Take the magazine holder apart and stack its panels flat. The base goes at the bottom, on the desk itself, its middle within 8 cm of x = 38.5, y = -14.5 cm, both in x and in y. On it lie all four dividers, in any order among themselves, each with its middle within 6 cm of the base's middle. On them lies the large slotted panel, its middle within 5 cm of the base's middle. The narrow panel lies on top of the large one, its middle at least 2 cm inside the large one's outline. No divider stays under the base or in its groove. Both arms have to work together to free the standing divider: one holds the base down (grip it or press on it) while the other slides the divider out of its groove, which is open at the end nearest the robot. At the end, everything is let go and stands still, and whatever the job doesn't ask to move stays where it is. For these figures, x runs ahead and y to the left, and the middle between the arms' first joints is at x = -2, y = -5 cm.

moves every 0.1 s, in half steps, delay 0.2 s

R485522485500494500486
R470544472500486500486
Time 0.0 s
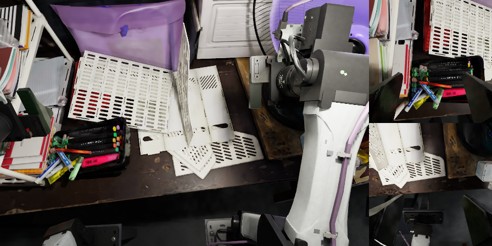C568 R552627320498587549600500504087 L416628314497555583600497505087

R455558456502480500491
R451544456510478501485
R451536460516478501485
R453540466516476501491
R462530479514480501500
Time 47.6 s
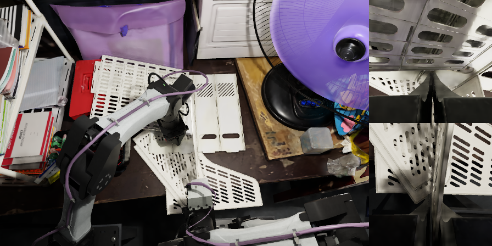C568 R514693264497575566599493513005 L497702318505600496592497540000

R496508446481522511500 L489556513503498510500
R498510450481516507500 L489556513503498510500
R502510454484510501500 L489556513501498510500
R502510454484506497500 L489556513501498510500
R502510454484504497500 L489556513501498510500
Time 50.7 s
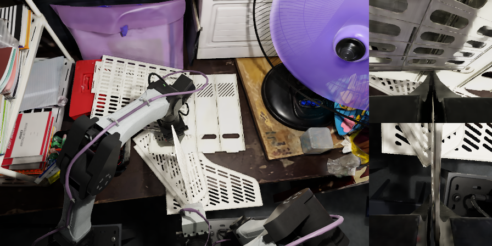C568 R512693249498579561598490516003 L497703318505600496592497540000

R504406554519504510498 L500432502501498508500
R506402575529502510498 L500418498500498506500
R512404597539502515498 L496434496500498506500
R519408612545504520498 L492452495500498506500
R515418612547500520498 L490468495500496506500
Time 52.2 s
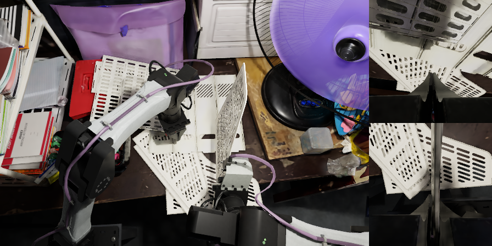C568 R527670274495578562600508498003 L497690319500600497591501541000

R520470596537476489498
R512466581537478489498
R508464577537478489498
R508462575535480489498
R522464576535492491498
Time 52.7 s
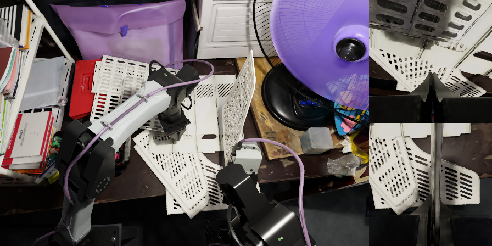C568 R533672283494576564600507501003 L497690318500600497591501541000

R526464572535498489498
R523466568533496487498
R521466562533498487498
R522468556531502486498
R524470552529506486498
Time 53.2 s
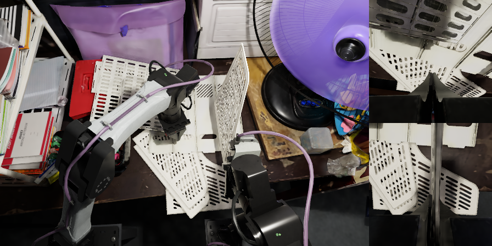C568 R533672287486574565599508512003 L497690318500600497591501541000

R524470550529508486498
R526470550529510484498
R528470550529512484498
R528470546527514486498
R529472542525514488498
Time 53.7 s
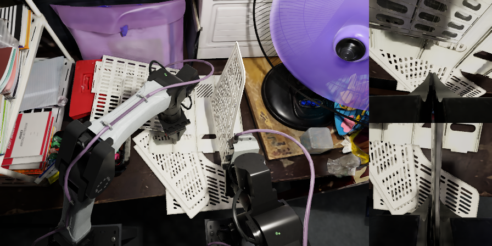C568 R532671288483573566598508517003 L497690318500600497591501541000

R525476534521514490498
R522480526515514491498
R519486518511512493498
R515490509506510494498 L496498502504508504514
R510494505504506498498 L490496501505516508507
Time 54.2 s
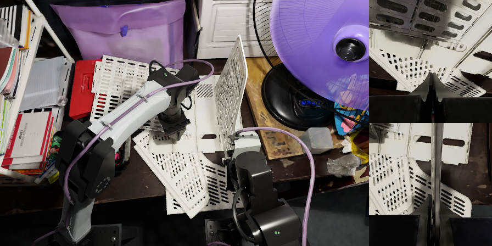C568 R534669293488567573599503514003 L497690318500600497591501541000

R504498500 L484494501507524513505
L482494499507524513500
L484496495503518512500
L485498493501512510500
L487498493499508508500
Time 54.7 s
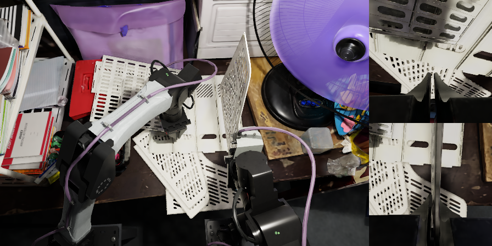C568 R536668294491566575599500511003 L496690320497600501594502534005

L489498491498508506500
L489498491498506506500
L491498491498506504500
L494500494
L496500496
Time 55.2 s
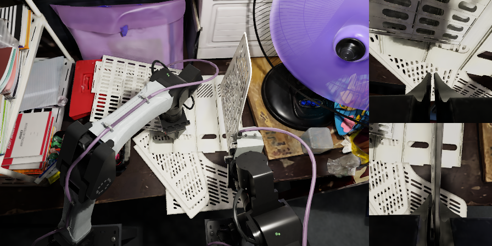C568 R536668294491565575599501511003 L495690320495600502595505531005

L498500496
hold
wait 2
L488494499503512508500
L480490500509526515500
L472486500512538521506
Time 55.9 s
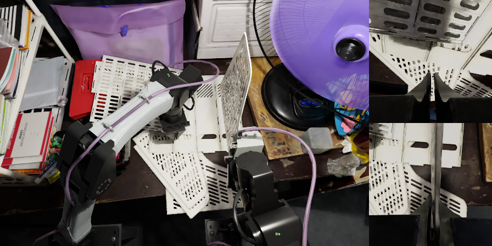C568 R536668294491565575599501511003 L495690319494600501595505529005

L470480504516544523506
L464480503516546525507
L459484505516546527500
L457488507516546529506
L461490511518546530500
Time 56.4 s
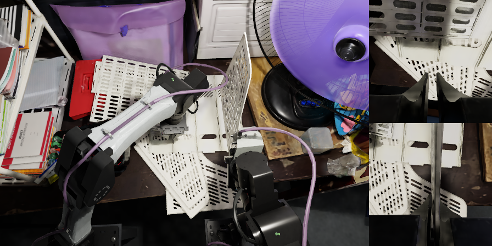C568 R536668294491565575599501511003 L491686319484598512599515507012

L465488515520546528506
L468486520522548526500
L474486526522548522505
L476486528524548522500
L482488531524548522506
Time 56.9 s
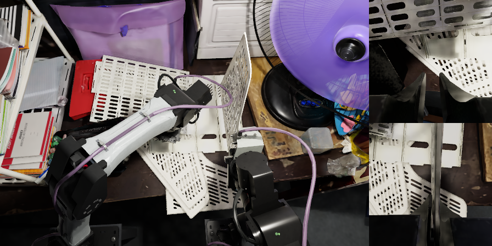C568 R536668294491565575599501511003 L484684316473593523593532482020

L483490531524548522500
L487492531526548520506
L489494531526548520500
L493494532526548520500
L497494534526546520500
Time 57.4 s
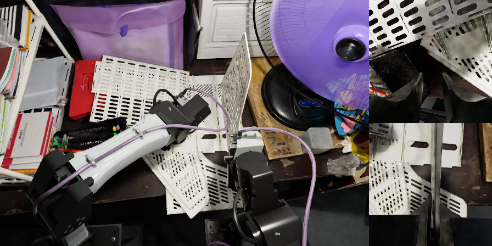C568 R536668294491565575599501511003 L477682316469586541576549457029

L501498534529546518500
L503498534529546518500
L505500535529548518500
L511498535529548516500
L513500533529548516506
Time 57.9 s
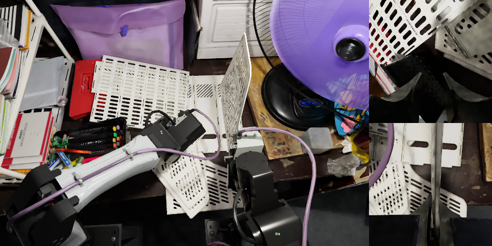C568 R536668294491565575599500511003 L472682316471577557551563441030

L515498533531546517506
L517498533531546515505
L519496534531546515500
L522492532531546513500
L524490532531546513500
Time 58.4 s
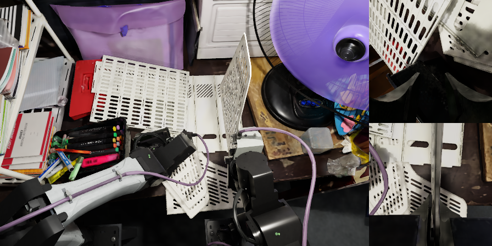C568 R536668294491565575599501511003 L470686316481568570521573435036

L524488530529544510500
L526486530529542508500
L526484528528540506500
L528484526528540504500
L530480524522530498500
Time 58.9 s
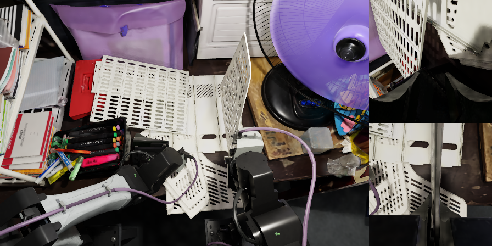C568 R536668294491565575599501511003 L468689316492560580491579440036

L534478525519520491500
L534474525515512485500
L528480520511508483500
L523486516509506485500
L521488514507504485500
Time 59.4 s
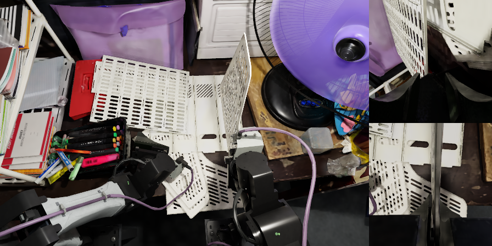C568 R536668294491565575599501511003 L469689317500554584477582447036

L515490511507502487500
L511492511507500489500
L507494509505500490500
L504496506502498494500
hold
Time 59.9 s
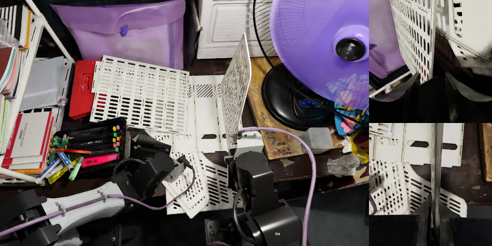C568 R536668294491565575599501511003 L472687319505552585480584450036

hold
hold
L515514519
L531526539
L538536555
L539530563
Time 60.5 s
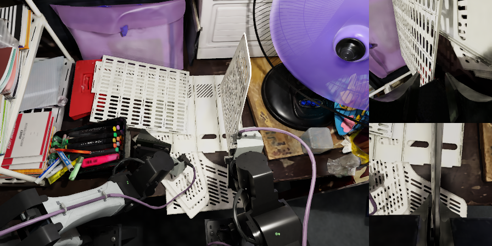C568 R536668294491565575599501511003 L472688320505552586481585450036

L533520567504502494500
L527518568506504494500
L522510548504504496491
L520502530504506498491
L517500511502506500494
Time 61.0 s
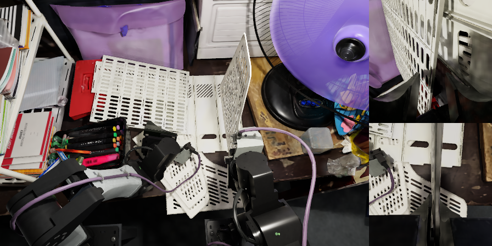C568 R536668294491565575599501511003 L475696331503552585482584449035

L515500509
L511502507
L511504507
L510502505500502500486
L508498505500502500486
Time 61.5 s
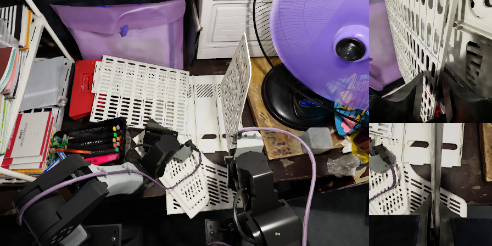C568 R536668294491565575599501511003 L477696333505551586482585450028

L504498502500500500491
L498506496496498498493
L496510494496498498494
L496510494496498498494
L496510494496498498480
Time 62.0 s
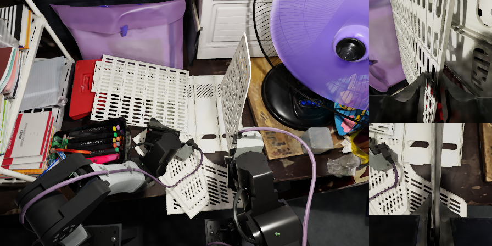C568 R536668294491565575599501511003 L478695334506550586480586452021

L494510494
L494508494
L494508494
L494508494
L494496500504498498490
L494482504512498501490
L495466510522500502490
L495452514530500502490
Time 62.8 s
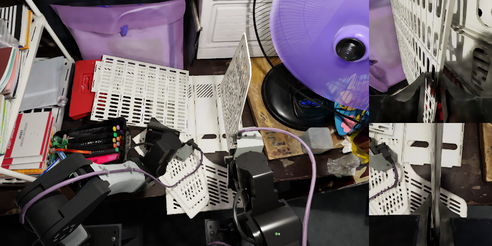C568 R536668294491565575599501511003 L478694334506550587480586452020

L493426517536498499490
L490404519541494495483
L487416515532494497485
L485402511531490490488
L481386507531488486489
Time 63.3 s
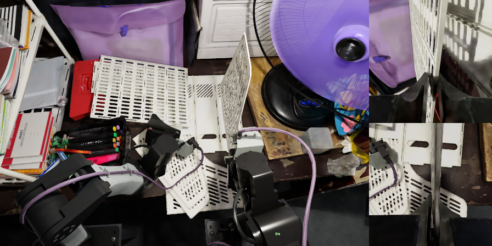C568 R536668294491565575599501511003 L480688336510538592482591464013

L480384504531486484491
R499502516505492490498 L476380502530484482493
R497504534511486483498 L472382500528484482495
R498504544516482479498 L470386500526484482500
R498500554520478476498 L464376497526484480500
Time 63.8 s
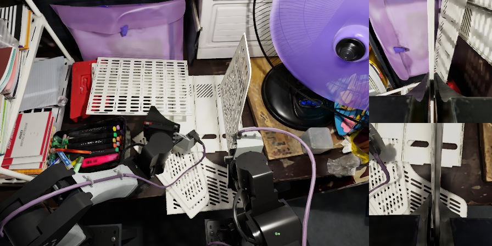C568 R536668294491566575599501511003 L480675337512527595490596474005

R497494562522474472498 L458368497522484480500
R495492566524474470498 L450360496520484478496
R496488554522480478498 L460382499519486485496
R496486554522480478498 L462382499519488485496
R498484556524478478498 L460384497517488485496
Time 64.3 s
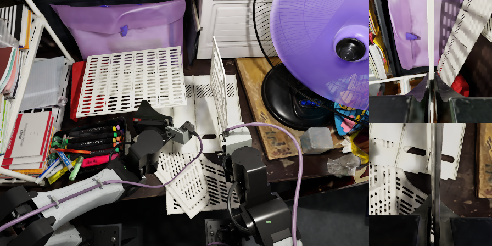C568 R535672301490562578596486523003 L475660336510519598509597480005

R497490562526476474498 L452368494516488481496
R496490550522480480498 L462374499519490483496
R492486552522478480498 L464372497520490481496
R491482557524476478498 L462380493515492483496
R493486564526474476498 L457372491516492481496
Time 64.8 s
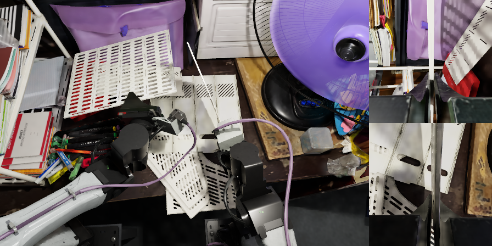C568 R535673307489557582591473531003 L470646335507516599523596483005

R494488552522480480498 L463380491517494483496
R492484552524478480498 L465376491519494483496
R489478557528476478498 L463378489517494483496
R491482561528474476498 L457368489516494481496
R492482550524478480498 L463378487517496483496
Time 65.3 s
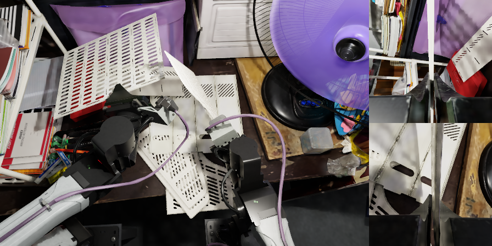C568 R535675314486552584583460538003 L464634334503514599535593486005

R494480552526478480498 L461374485520496481496
R493478558528476480498 L461378483517496483496
R495480562530472476498 L457368483518494479496
R492482550526476480498 L465378483519496483496
R492480552526474478498 L462374479520496481496
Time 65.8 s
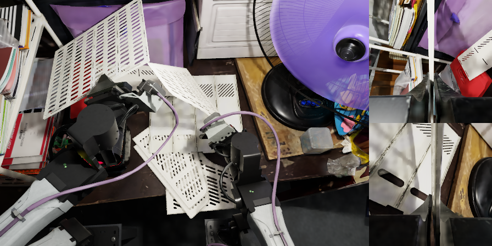C568 R535676321483547587574448543003 L458622333500513599548587489005

R492474556530474478498 L456376478517496483496
R497476564532472476498 L452366478518496479496
R494478550528476480498 L460382479519496485496
R496474552530474480498 L462386477519498485496
R496472556532472478498 L460388475517498485496
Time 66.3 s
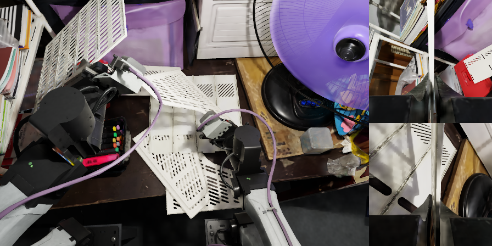C568 R536680329478544587562437547003 L452606332497510599561579494005

R499480562532472476498 L452372474518496481496
R496478550528476480498 L462384477519496485496
R497474560532470474498 L477420482514500495496
R504472575539466469498 L489458489510502503496
R511482589539462463498 L493468493507502509496
